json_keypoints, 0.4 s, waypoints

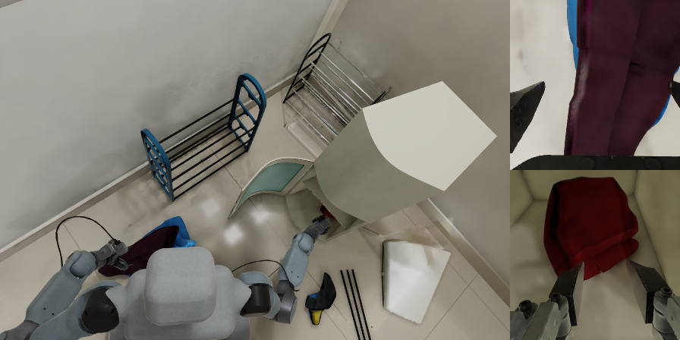R 360 -756 119, 49 -71 -51, -82 -58 1, 38. L 226 245 146, 24 -42 -88, -86 -51 1, 100. Camera -11 -6 1804, 35 -20 -91, -7 -98 19
{"right": {"points": [300.8, -670.9, 180.4, 383.7, -738.8, 119.0, 336.1, -772.4, 119.6]}, "left": {"points": [196.4, 295.1, 251.2, 173.9, 214.1, 146.5, 277.2, 275.8, 145.8]}}

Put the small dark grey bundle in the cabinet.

{"right": {"points": [202.8, -571.9, 213.1, 286.7, -629.8, 143.4, 240.8, -666.8, 143.8]}, "left": {"points": [134.5, 430.7, 262.1, 128.9, 333.2, 169.8, 228.4, 402.1, 170.3]}}
